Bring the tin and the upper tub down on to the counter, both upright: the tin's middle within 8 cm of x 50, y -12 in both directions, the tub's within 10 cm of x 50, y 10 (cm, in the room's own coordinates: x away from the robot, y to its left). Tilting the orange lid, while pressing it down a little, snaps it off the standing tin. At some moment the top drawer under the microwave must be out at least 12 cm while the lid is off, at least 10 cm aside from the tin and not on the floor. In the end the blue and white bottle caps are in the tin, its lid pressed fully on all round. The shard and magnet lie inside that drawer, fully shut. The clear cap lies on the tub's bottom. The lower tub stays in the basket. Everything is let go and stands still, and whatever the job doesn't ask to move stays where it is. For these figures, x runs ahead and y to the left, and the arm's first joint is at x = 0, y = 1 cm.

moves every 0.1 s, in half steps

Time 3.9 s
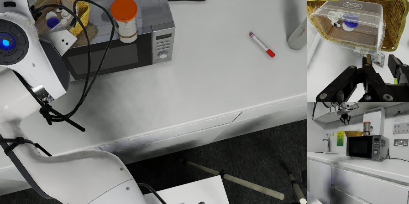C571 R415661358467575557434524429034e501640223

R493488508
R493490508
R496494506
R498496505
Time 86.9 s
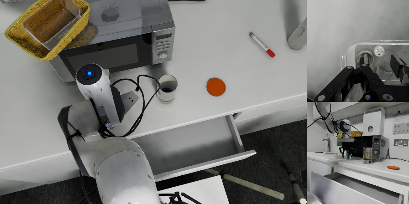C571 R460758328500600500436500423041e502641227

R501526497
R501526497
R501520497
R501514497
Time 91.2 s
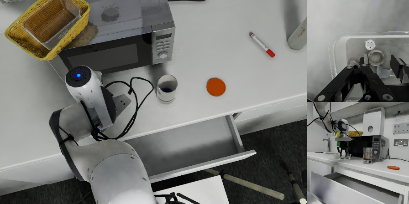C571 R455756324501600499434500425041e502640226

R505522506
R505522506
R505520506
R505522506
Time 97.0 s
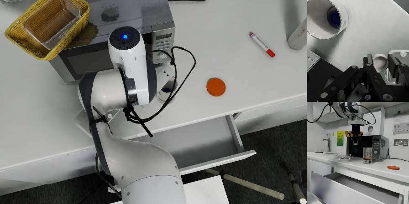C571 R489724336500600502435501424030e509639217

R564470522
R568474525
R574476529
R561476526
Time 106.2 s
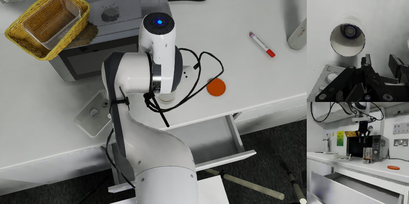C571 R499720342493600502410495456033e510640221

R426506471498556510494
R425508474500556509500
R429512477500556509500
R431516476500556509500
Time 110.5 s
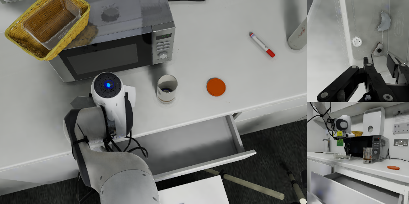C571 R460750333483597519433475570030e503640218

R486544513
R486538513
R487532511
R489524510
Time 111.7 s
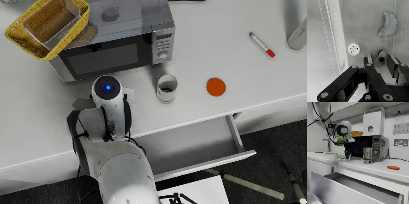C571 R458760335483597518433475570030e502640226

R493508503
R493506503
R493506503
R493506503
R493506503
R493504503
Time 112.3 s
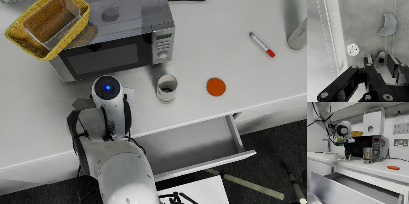C571 R458760335483597518433475570030e502640227

R495504503
R495504503
R496504502
R496504502
R496504502
R496504502497498499470
R496504502497498499470
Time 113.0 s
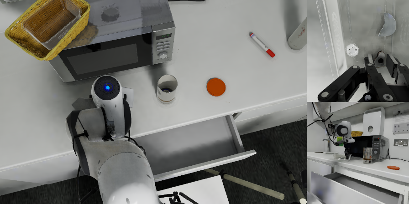C571 R457760336483597519433475570023e502640227

R496504502497498499473
R498504501497498499482
R500506500497498499485
R500506500497500499486
R500506500497498499486
R500506500
R500506500
R500506500
R500506500
R500506500
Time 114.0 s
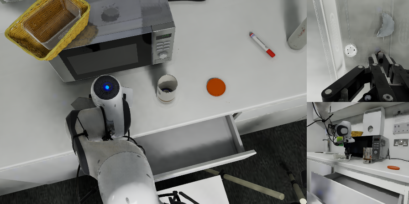C571 R457760336483597519433475570015e501641227

R500506500
R502506499
R503506496
R503506496
R503506496
R503506496
R503506496
R503506496
R503506496
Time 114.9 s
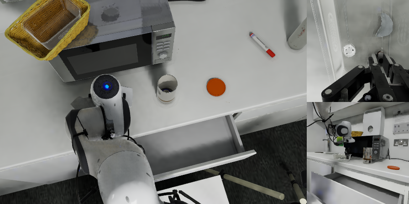C571 R457760336483597519433475570015e501641228

R503506496
R503506496
R503506496
R503506496
R505466493
R509428491
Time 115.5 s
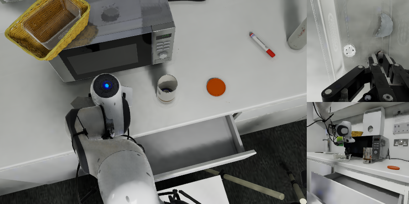C571 R457760336483597517433476570015e502641227

R512390488
R514356489
R533350462505488496490
R548358434505476491490
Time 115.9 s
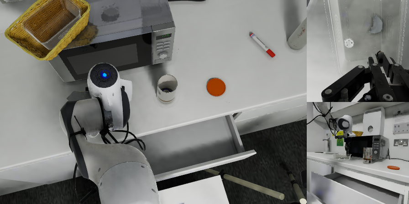C571 R458746334483598513431478569015e503640220

R562394412504468489490
R567426403503462488490
R564454407504464489490
R563474405503464488490
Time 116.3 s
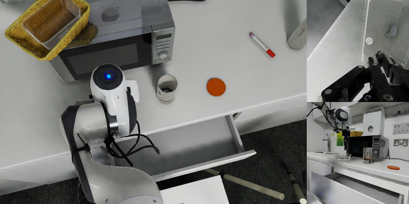C571 R465736323486599509419483556015e507640206

R562482403503462488490
R558484412504464489490
R558492412504462489490
R559500410504460489490
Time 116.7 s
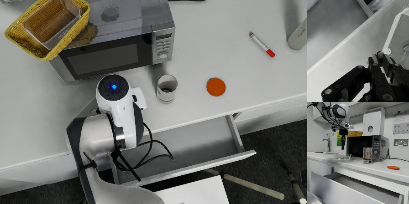C571 R471736313489599504410488543015e510641198

R554504418505464491490
R552516419505464491490
R550526420506462488490
R546530425506464488490
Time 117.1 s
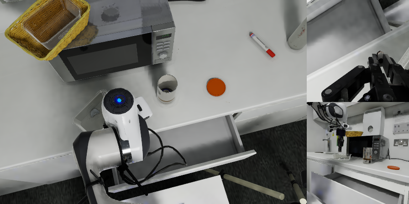C571 R478741301494600500403494524015e513644190

R542544431505468491490
R540554436505470493490
R541564442505470493490
R532546460508476494490
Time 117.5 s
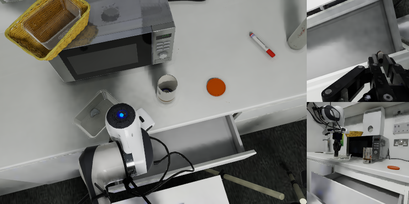C571 R483750291498600495400499509015e516645185

R523554478512484497490
R515564490513488498490
R513578498513490498490
R512564501511494499490
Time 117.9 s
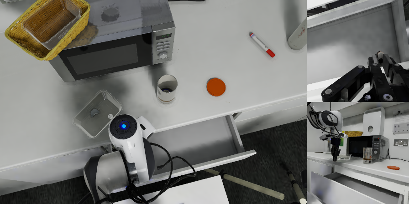C571 R484760288500600496400500504015e516645186

R509570505508496498490
R507576510508496498490
R504586513509496500490
R504570513508496498490
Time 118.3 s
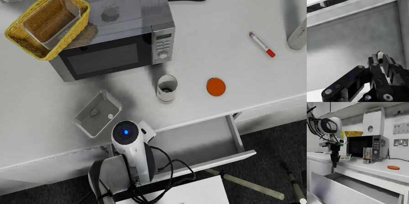C571 R485771288500600497400500503015e514643193

R503574512506498499490
R502578514506498499490
R502588514507498501490
R503570510506498499490
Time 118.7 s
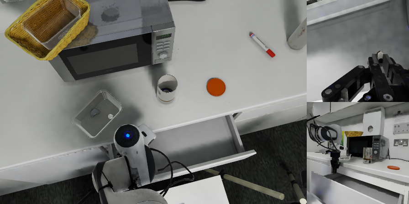C571 R485781289500600498400500503015e511640204

R502570508506498499490
R499562512507498501490
R499556512507498501490
R498546510507498501490
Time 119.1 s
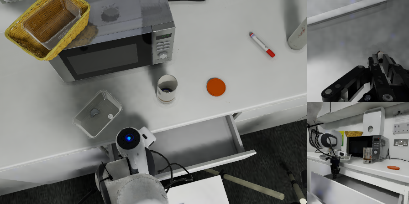C571 R485793288500600497400501503015e506640219

R498538510507498501490
R497528512507498501490
R496522515507498501490
R496516515508496503490
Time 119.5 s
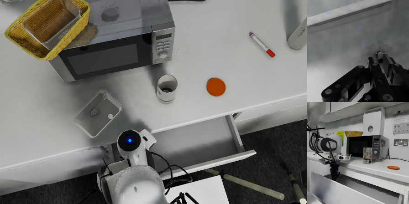C571 R486799288501600496400501503015e504640228

R495508518508496503490
R495506518508498503490
R493506519508498503490
R493508519508498503490
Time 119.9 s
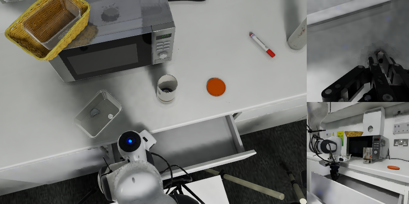C571 R486802288501600496400501502015e502641231

R493504519508498503490
R495500518508500503490
R494494516508500503490
R496494515507500501490
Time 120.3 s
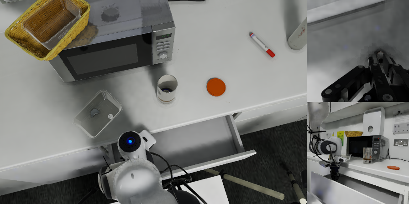C571 R486803288501600497400501502014e502642233

R495494513507500501490
R495494513507500501490
R495494513507500501490
R495494513507500501490
R495494513507500501490
R495494513507500501490
R495494513507500501490
R497494512505502502490
R497494508
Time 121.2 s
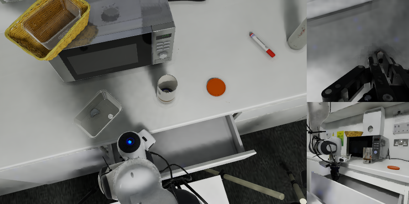C571 R485803289501600499400501501014e502642234

R500494504
R500494504
R500494504
R500494504
R500494504
R500494504
R499494503
R501496502
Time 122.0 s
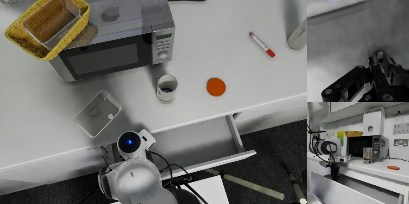C571 R485803290500600499400500502014e502642234

R500496500
R500496500
R500496500
R500496500
R500496500
R500496500
R500496500
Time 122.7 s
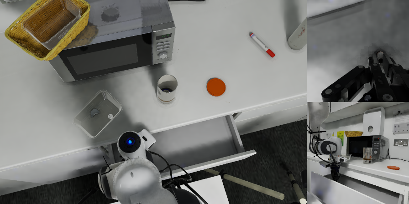C571 R485803290500600499400500503014e502642234

R500496500
R500496500502498499514
R502496499502498499513
R502496499502498499513
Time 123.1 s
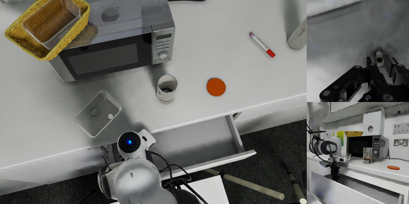C571 R485803290500600500400500503024e502642234

R504498498500498500506
R503498496
R503498496
R503498496
R503498496
R503498496
R503498496
R503498496
R503452496
R504406494
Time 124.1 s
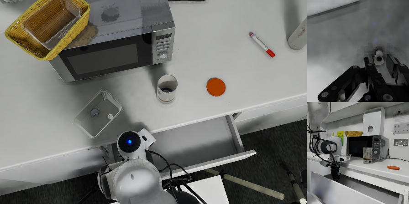C571 R485802290500600500400500502027e502642233

R504362494
R503332496
R503320496
R505318496
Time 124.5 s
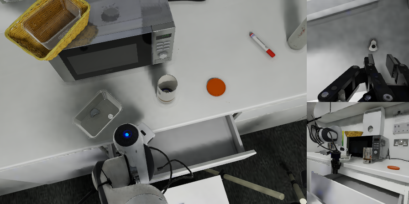C571 R484783290500600498400500502027e509640208

R506324495
R506328495
R501334502502498499500
R495338509502494499500
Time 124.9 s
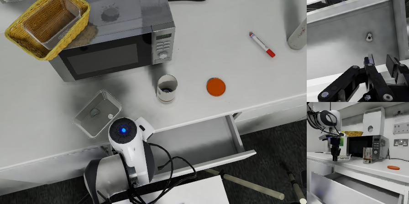C571 R484755289499600500400499501027e516647182

R473364535500478500500
R450390557499464498500
R435428572496458497521
R426458578493456495521
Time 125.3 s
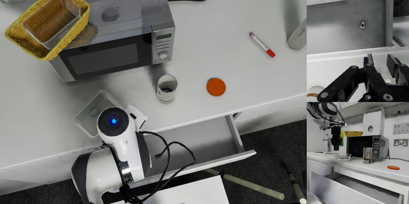C571 R479738294497600504401498487030e518649179

R438484570490462494519
R438498574490462494509
R436502580492460493500
R444504573494464492500
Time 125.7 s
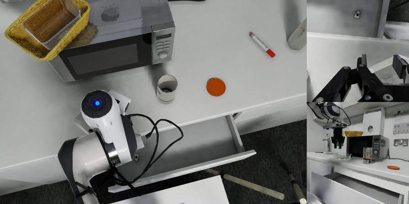C571 R468735302497600502406498465048e516643192

R440508578495462494500
R436514584497460493500
R444516578499466494500
R442524581499464494500
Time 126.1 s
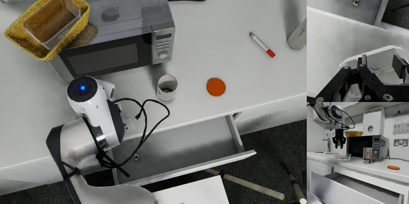C571 R461735309497600500413498450048e512641202

R443530581499464494500
R445532580499466494500
R461528566502476495500
R467528560502480495500
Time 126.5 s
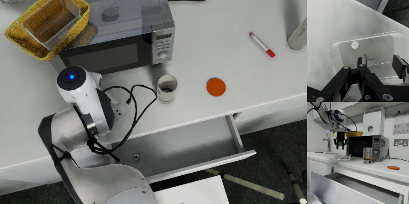C571 R453738316498600499423498436048e508639213

R471526554502482495500
R473522551502482495500
R474522548502484495500
R478522546502486495500
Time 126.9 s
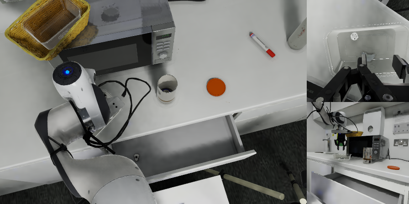C571 R449739320497600499429498430048e506639218

R481522543502488495500
R482520542502490495500
R482520542504490494500
R482520542504490494500
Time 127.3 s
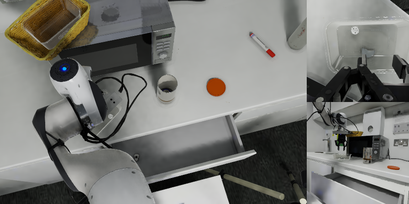C571 R447740322498600499432498427048e504640221

R486520536504492494500
R491518531502494495500
R493516528502496495500
R495514527
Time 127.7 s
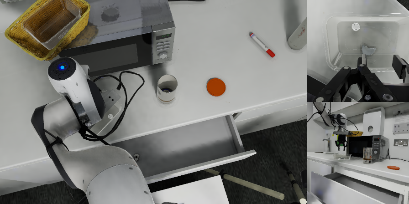C571 R446741323498600499434498425048e503640222

R497514526
R497514526
R498514523
R497514521
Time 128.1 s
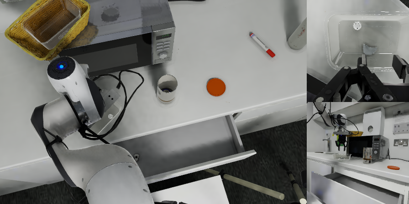C571 R446741324499600499435498424048e503640223

R496512520
R497510517
R497508517
R499508516
R499508516
R499508516
R499508516
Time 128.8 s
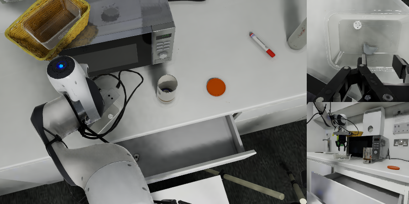C571 R446742324499600499435499424048e502640224

R499508516
R498508514
R498506510
R498504505
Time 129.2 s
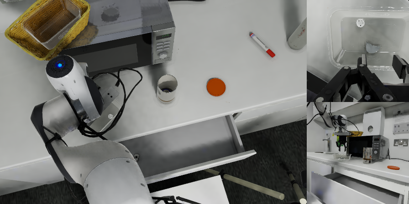C571 R446743326500600500435500424048e502640225

hold
hold
hold
hold
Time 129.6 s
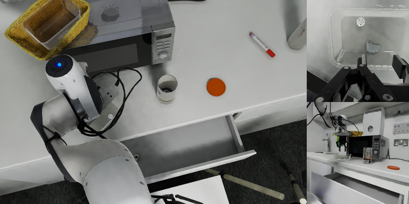C571 R446743326500600500435500424048e501640226

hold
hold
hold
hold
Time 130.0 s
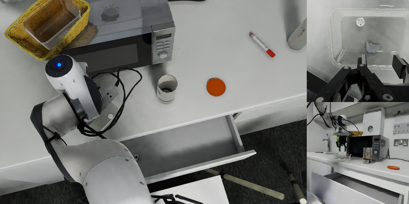C571 R445743326500600500435500424048e501640226

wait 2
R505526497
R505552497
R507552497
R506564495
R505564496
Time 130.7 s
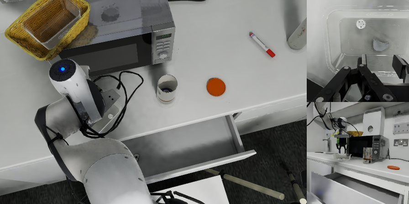C571 R446748326500600500434500425048e501641227

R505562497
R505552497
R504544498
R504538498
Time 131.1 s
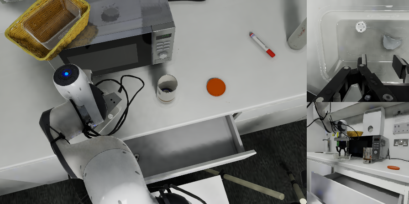C571 R446755326500600500434500425048e500641230

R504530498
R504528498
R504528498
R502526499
